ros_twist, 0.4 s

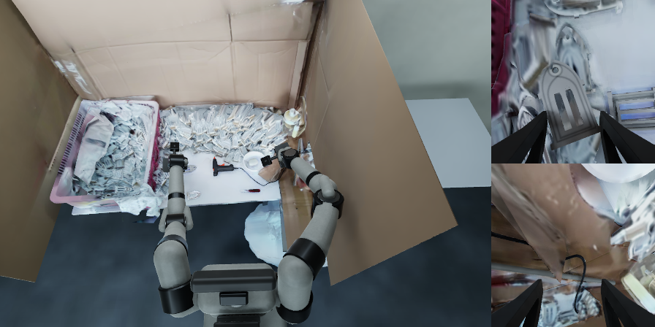R 598 -223 103, 35 -8 -94, 91 28 31, 50. L 611 319 50, 42 26 -87, 6 -96 -26, 45. Camera -81 -35 1228, 51 0 -86, -4 -100 -2

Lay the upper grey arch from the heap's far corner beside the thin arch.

right_twist: {linear: {x: 0.000, y: 0.000, z: 0.000}, angular: {x: 0.00, y: 0.00, z: 0.00}}
right_gripper: {position: 0.051}
left_twist: {linear: {x: 0.001, y: -0.037, z: 0.079}, angular: {x: 0.00, y: -0.01, z: -0.01}}
left_gripper: {position: 0.042}
